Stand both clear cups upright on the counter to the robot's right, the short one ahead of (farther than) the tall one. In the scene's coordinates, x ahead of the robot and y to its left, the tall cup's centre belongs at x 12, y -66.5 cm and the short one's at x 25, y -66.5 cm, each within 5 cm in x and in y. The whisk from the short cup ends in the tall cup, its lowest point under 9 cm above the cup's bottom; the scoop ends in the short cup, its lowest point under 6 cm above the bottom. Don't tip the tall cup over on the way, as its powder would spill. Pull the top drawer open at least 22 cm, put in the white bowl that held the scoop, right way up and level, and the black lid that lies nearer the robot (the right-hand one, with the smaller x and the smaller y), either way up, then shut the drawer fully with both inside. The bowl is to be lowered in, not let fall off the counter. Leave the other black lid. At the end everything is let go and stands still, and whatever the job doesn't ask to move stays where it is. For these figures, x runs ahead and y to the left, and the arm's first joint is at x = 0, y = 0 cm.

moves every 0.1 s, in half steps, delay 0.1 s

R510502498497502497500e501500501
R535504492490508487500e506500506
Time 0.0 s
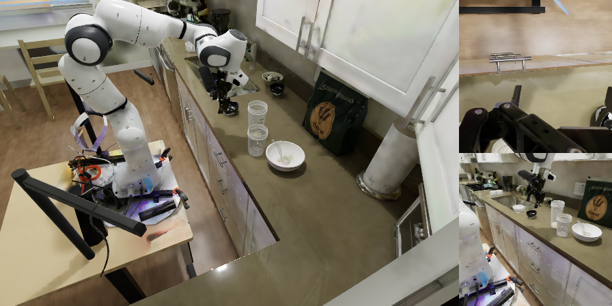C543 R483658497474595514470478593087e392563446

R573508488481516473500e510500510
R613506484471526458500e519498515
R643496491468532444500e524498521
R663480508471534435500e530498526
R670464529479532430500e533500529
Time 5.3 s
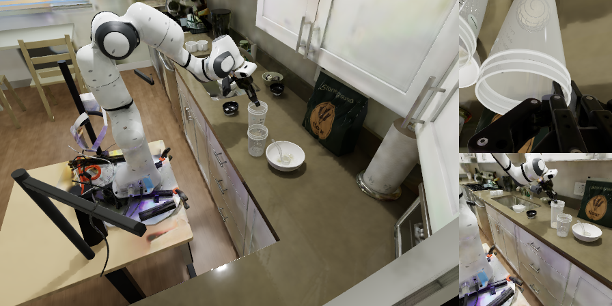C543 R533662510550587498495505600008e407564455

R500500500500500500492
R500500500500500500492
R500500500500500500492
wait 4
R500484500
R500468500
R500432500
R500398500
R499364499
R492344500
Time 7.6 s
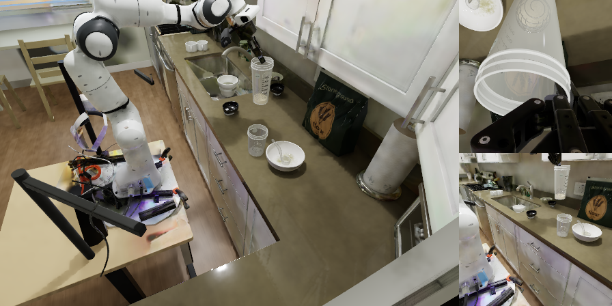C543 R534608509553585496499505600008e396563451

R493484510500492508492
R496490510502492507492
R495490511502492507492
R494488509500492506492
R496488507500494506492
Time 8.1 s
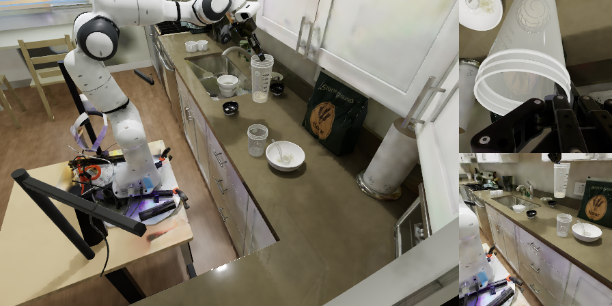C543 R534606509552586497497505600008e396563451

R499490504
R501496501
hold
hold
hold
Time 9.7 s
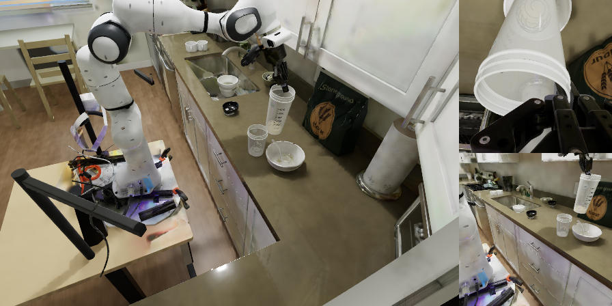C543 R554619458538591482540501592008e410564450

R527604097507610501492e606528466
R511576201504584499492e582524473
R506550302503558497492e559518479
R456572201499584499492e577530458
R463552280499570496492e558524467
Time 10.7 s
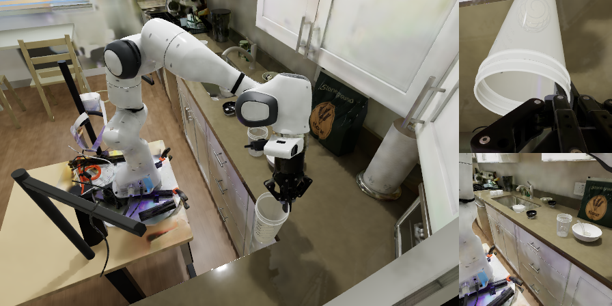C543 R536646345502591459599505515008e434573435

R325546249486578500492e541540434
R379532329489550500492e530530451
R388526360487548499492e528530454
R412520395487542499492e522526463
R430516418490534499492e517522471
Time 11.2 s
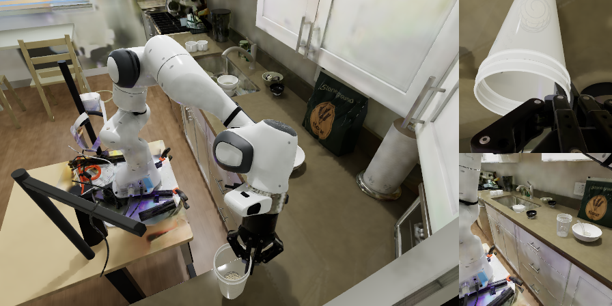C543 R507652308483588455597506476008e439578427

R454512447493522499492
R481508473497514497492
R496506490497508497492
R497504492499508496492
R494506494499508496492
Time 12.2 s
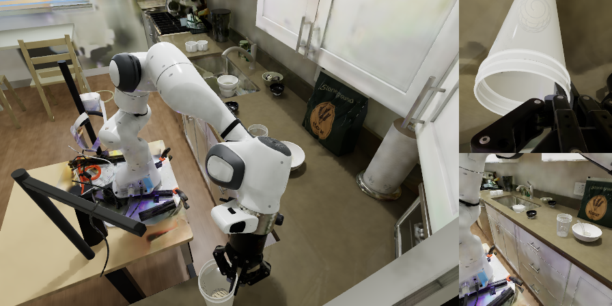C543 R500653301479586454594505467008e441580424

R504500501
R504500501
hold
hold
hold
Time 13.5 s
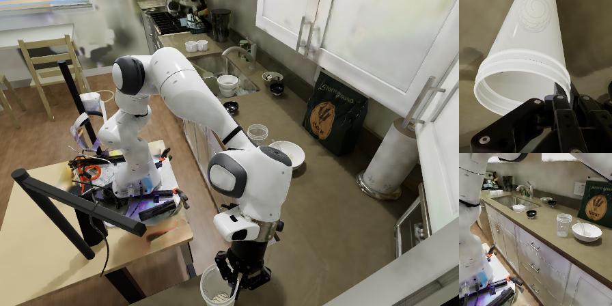C543 R501661300478586455594506467008e443582423

R497516506
R497508506
R497506506
R497506506500498497522
R497506506500498497522
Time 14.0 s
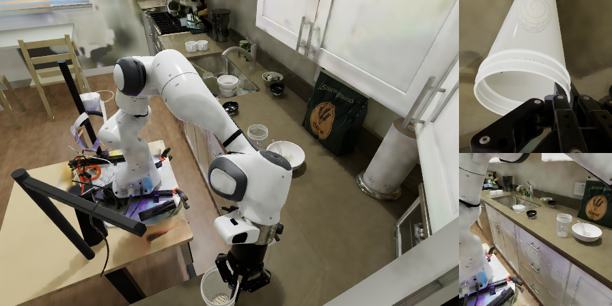C543 R501662300478586455594506467008e443583423

R496506507500500497521
R494504509501500499513
R494502509
R496498507
R497498506
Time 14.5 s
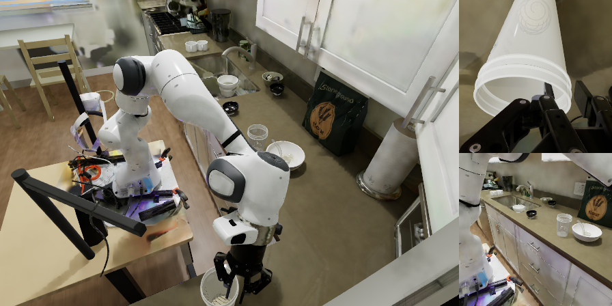C543 R501663300479587454594505467030e443582423

R500498506
R501500504
hold
hold
hold
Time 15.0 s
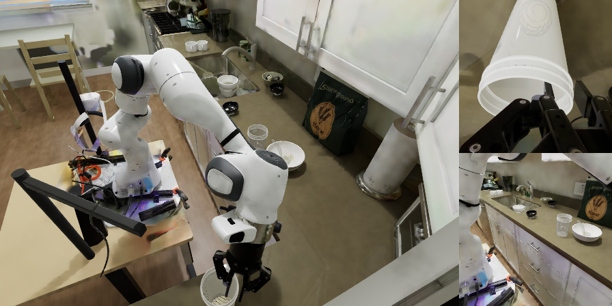C543 R501663301480587455594505467030e442581423

R500486497
R499474496
R499446496
R497422497
R497404497
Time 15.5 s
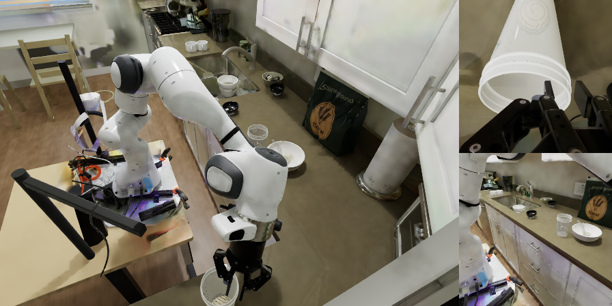C543 R501660301481587455594504467030e441581424

R496394499
R496408496500498506500
R496426496499498507500
R496456493500498508500
R496476493500498508500
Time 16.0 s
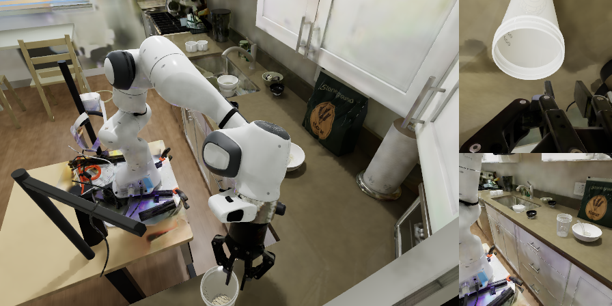C543 R501645302482587454594501466030e438578425

R496488493500498508500
R494492492500498508500
R494492492500498508500
R494492492500498508500
R497492492500498508500
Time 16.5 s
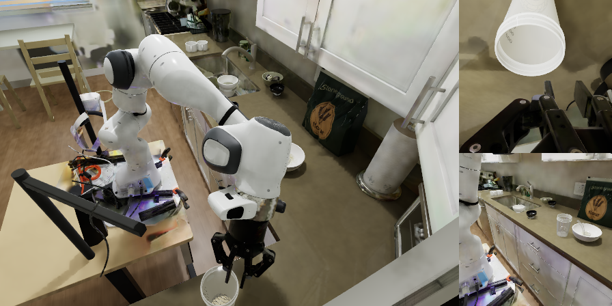C543 R501643302482587455594503467030e438578425

R498494490499500507500
R500498489
R501500490
R501502493
hold
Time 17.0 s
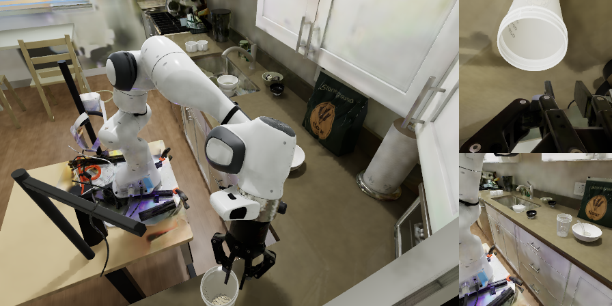C543 R501642301479587455594505467030e439579424

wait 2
R499498504
R499500504
R499500504
R499500504
R499500504
R499500504
R499500504
R499500504
R499500504
R499500504
R499500504
R499502504
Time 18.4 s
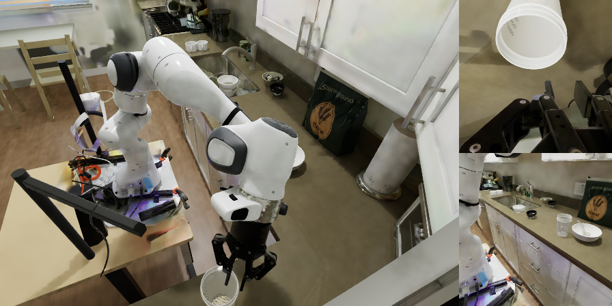C543 R501642300479586454594506467030e439579424

R499502504
R500504503
R500504503
hold
hold
hold
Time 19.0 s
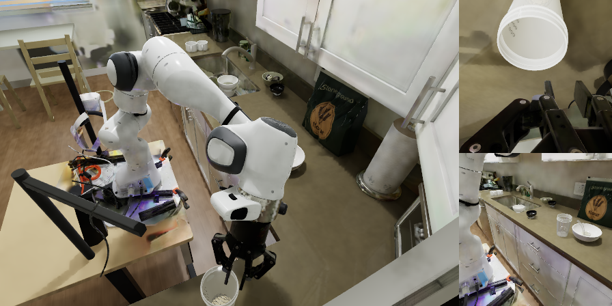C543 R501642301479587455594506467030e439579425

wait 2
R523506519501494499500e497496509
R579524579504478499500e493486527
R657548677510454496500e485474553
R639542661508458497500e485476547
R676554749510438498500e473466565
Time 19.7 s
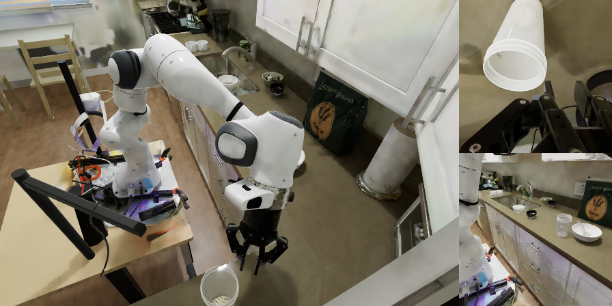C543 R517647318486589456598506481030e439577429

R613534677506456497500e472472546
R641546782508434497500e454462564
R593530708506452497500e460470544
R609540832507426498500e440462562
R569526742504444499500e450470543
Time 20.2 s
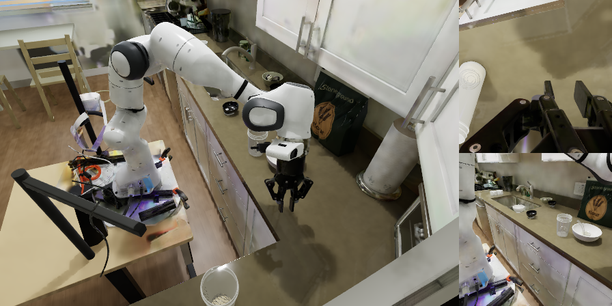C543 R542655360500591459599506514030e435573440

R559532856504422499500e429464556
R528520750503444497500e443472536
R501526841503422497500e420468542
R488514734500444497500e437476525
R453520801499428496500e420474528
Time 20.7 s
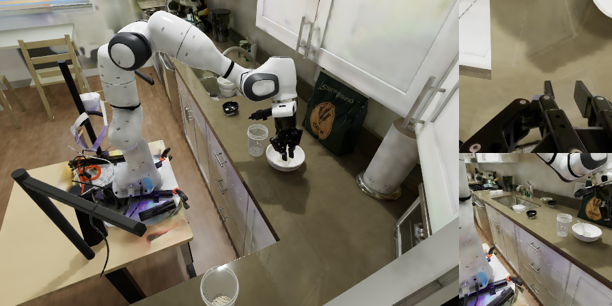C543 R552661421517592466583505555030e426568449

R459510700499450496500e441482515
R430514739497438494500e429482515
R416514725497440494500e429484512
R421512688497448494500e439488508
R445506611496466496500e458492503
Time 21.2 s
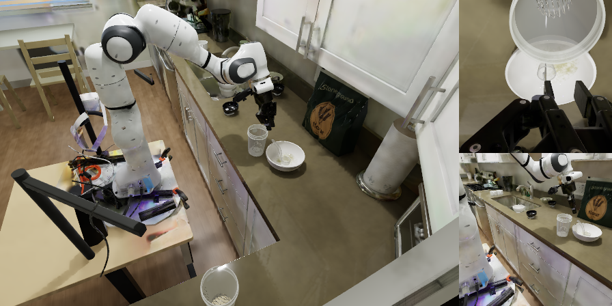C543 R541665471530592475555505583030e415565454

R478498537499484496500
R503494494499496496500
R513496484
R517496486
R515498487
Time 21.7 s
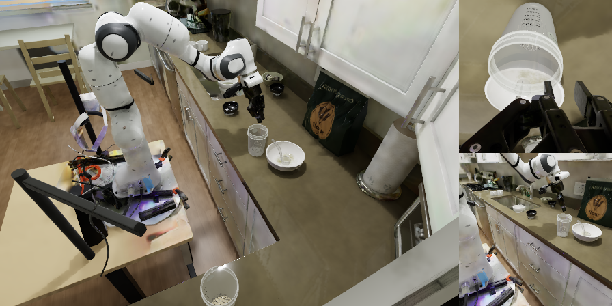C543 R535665481533592477546506589030e410564454

R515498490
R511500494
R507502498
R504502501
R503502503
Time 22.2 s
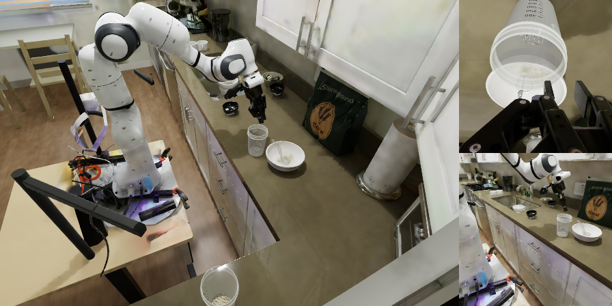C543 R536664480534591477546505589030e410564454

R503502503
R503502503
R503502503
hold
hold
R503498503
R503498503
R503496503
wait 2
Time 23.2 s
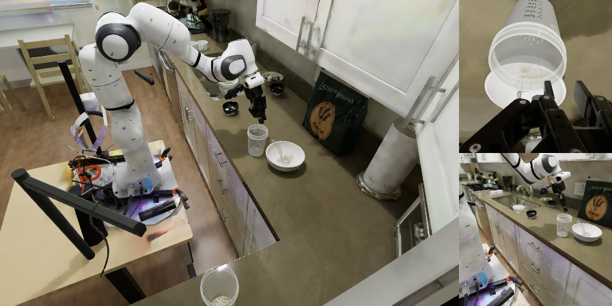C543 R537665480534591477546505589030e411564454

hold
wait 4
R497516500
R497532500
R499550499
R499562499
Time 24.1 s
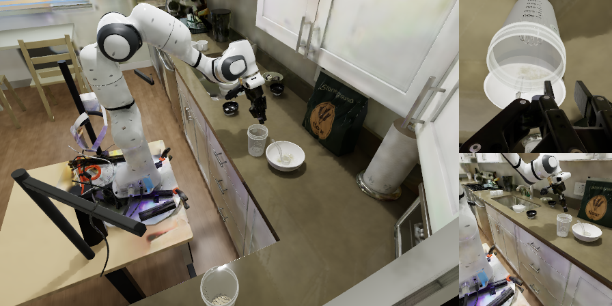C543 R537666480533591477545506589030e412565454

R497562497
R496554496
R496534493504504496500
R496518493504506496500
R496508490503506494500
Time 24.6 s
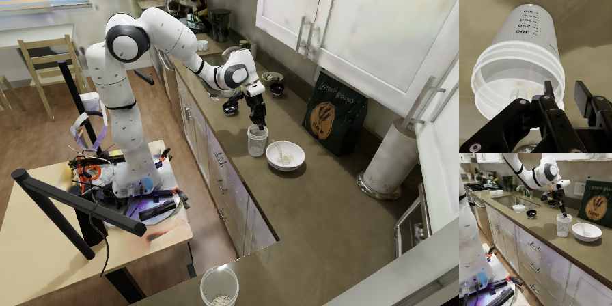C543 R537676481533592477544507590030e416566456

R494504492503506494500
R494502492503504494470
R493504493504504496470
R491502492503504497472
R493500493501502499482
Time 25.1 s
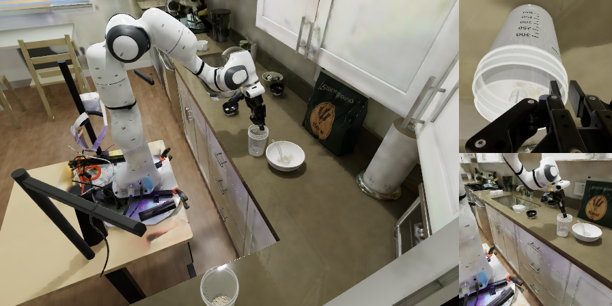C543 R537676480533591477545506589009e417566456

R493496496501502499491
R494496497500500500492
R496496499500500500492
R499496499
hold
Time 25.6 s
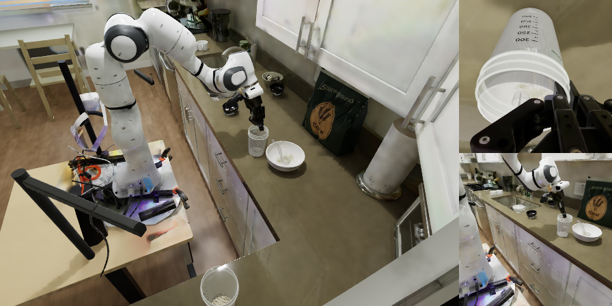C543 R537676480534591477546505589008e416565456

hold
hold
R501484501
R501470501
R496450499
R489438495
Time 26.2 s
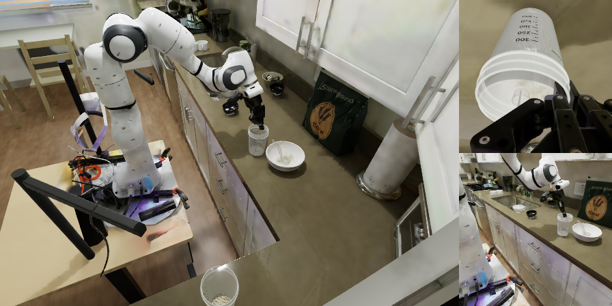C543 R537674480535591478546504589008e414565455

R469428489
R453426485
R435422481
R419422480500496506492
R422436483500496506492
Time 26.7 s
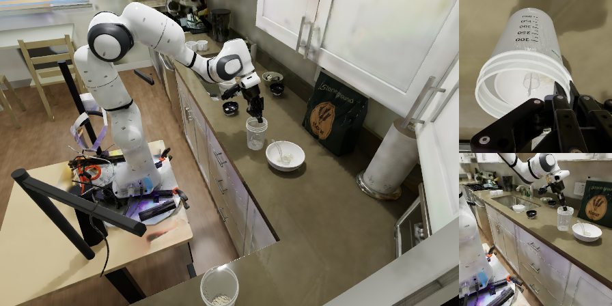C543 R533661476536590476547504588008e405564452

R428448488500496506492
R448472497502496507492
R466490503502496507492
R480502509502496507492
R487506510500496508492
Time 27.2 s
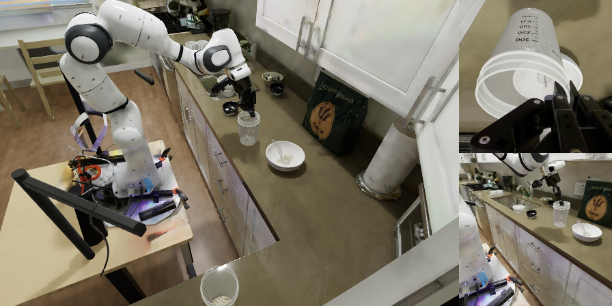C543 R524653473537590476548504588008e392563448

R492506511500496508492
R492504511502496507492
R495502511502496507492
R499500507
R503498503
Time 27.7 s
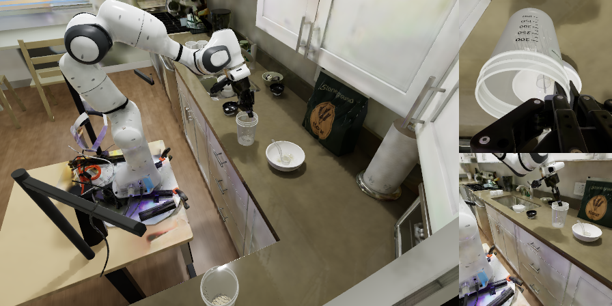C543 R522654474535591477546505589008e392563448

R506496500
R507496498
R506498500
R506500500
R504502501
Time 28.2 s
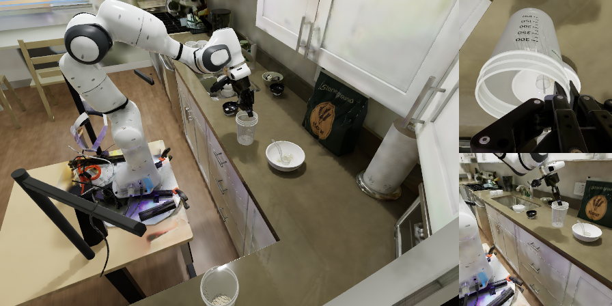C543 R522653474534591477546505589008e392563448

R504504501
hold
hold
hold
hold
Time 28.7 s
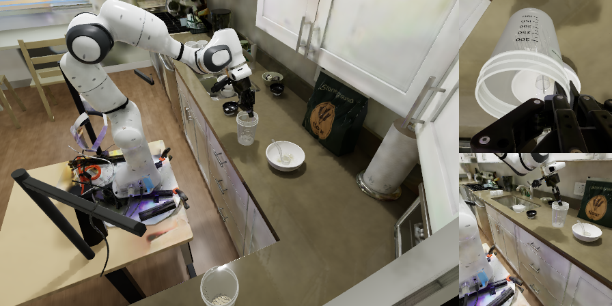C543 R523654474533591477546505589008e393563448

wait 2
R500498497e497500500
R503498491497498500492e500500500
R508496483496496501492e504500501
R515494470493494504492e510500501
R522492454490492507492e516500504
R529490442487490510492e524500507
R534490430485488513492e531500508
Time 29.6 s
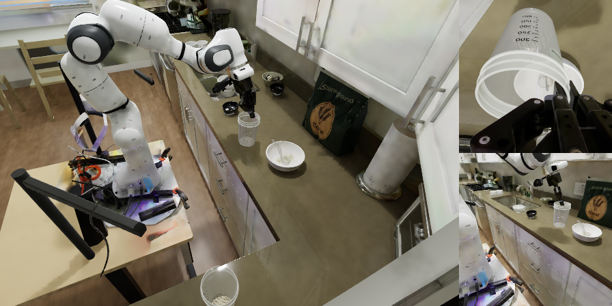C543 R525653470532592476542509590008e395563448

R538490417482484516492e537500511
R543488407480482517492e543500511
R545488396479480522492e548500511
R545486385478480523492e552502509
R543486375478478526492e557504508
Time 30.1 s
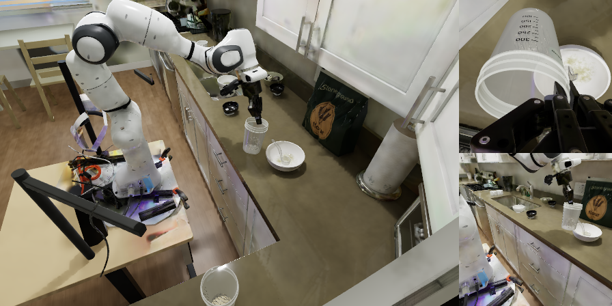C543 R531650453524592470530523593008e401563448

R542484365478476529492e559504505
R539484357478476531492e562506502
R533482348476474533492e566508500
R529480341478474534492e568510499
R523480333479472538492e571512496
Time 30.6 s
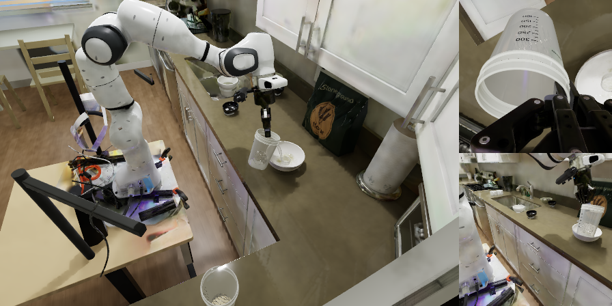C543 R535648428511592462510537592008e410564448

R515478327481472540492e572516492
R509476322482472544492e575518489
R499476320484472545492e575520486
R492474319487472545492e573522482
R483474319489472548492e573526479
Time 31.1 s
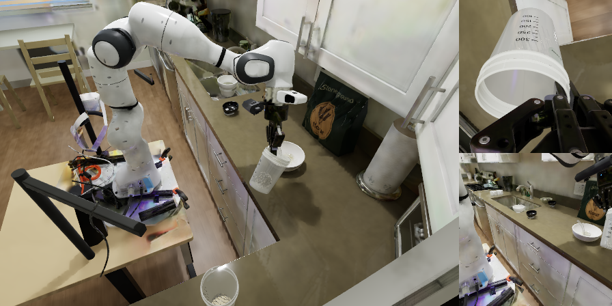C543 R534644396494590456483543589008e420567446

R475472319492472548492e572528475
R466470322494474550492e570530471
R459470327496474550492e567532468
R452468334501476551492e567534465
R447468340502476549492e565536462
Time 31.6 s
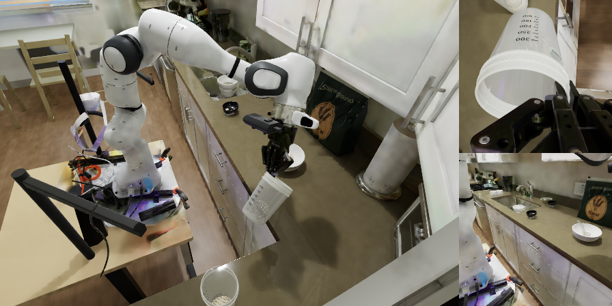C543 R526640369476585453459535584008e430570442

R441466345505478549492e560538461
R439466354506480548492e557538458
R434466361511480547492e555540458
R433466371511482544492e550540457
R432466378512484542492e547540457
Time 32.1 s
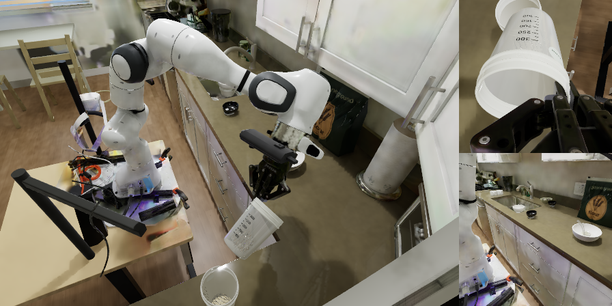C543 R513635344458579455440513579008e438575435

R433466388513484541492e543540456
R433466396513486538492e540540456
R436468405513488535492e536538457
R438470412513490532492e532538459
R444472420512490531492e529536461
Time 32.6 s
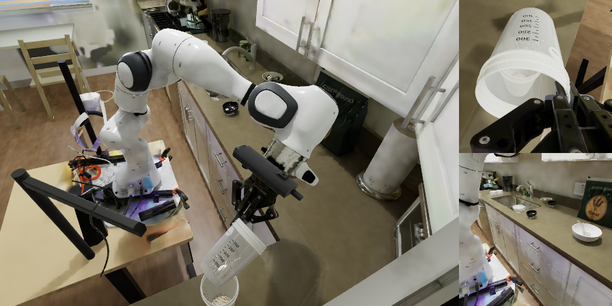C543 R500630327445573460432488572008e443580429

R448474427512492528492e525534463
R451476436510492524492e522532466
R458478443507494521492e519528469
R463480450506496517492e515524473
R471482458503498514492e512520476
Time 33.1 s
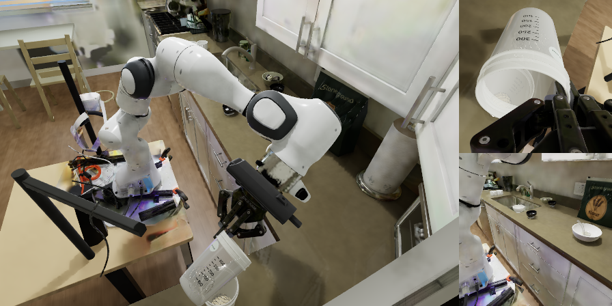C543 R491627319437568464431471566008e447585425

R477486464500498511492e508516480
R483488469499500507492e507512484
R487490473496500504492
R488492475494502503492
R490492476
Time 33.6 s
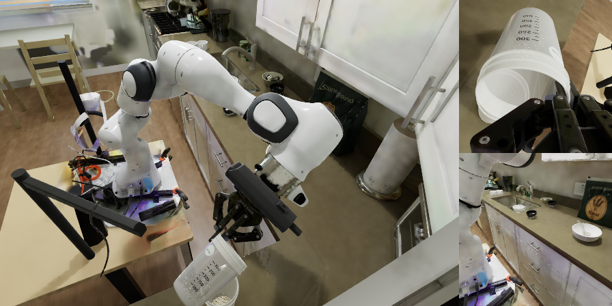C543 R489626317435567465431467564008e448586423

R490492476
R490494479
R493498485
R497500492
hold
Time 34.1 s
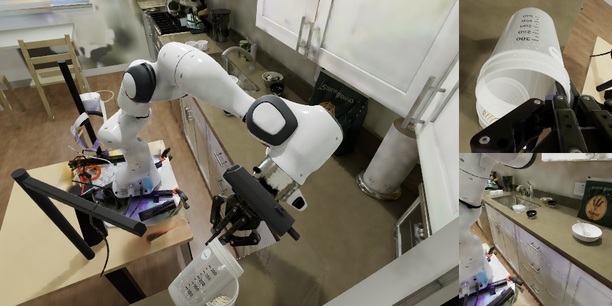C543 R487625314433565464432467566008e448587422

hold
hold
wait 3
R490512493499498501492
R479522485497498503492
R460542469493498507492
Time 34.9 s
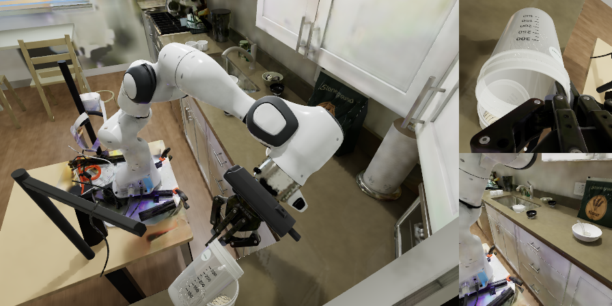C543 R487625313433565463432467566008e448587422

R443558461492500511492
R437560464490502510492
R436560468486502514492
R442552474483502517492
R455540487485502513492
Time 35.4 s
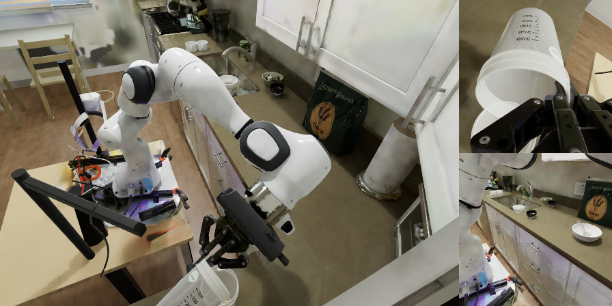C543 R480633305428556459434465567008e448587421

R469532498482502516492
R480524503480500520492
R490516510478500523492
R497514511476500524492
R500510514476502524492
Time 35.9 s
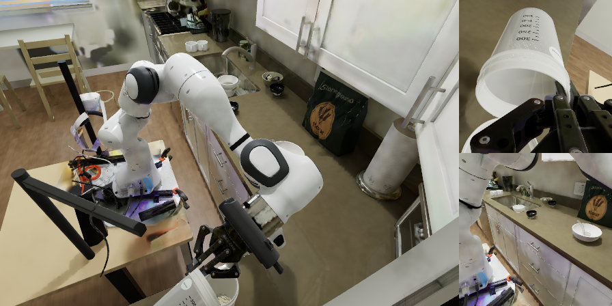C543 R477638303422542453438464570008e450588422

R499506516476504524492
R496502518476504524492
R495500520478504526492
R495498520478504526492
R495496520476504524492
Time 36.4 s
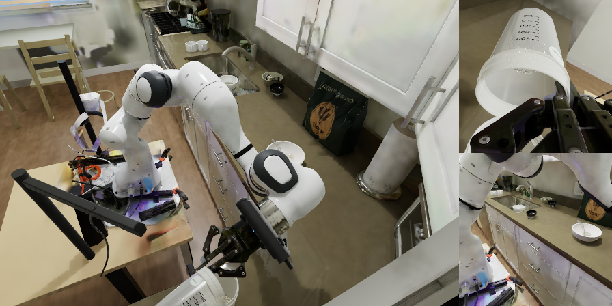C543 R480639305418524448443463573008e455593424

R495496520476506524492
R495494520476506524492
R496494518476504524492
R499492518476504524492
R496492516480504517492
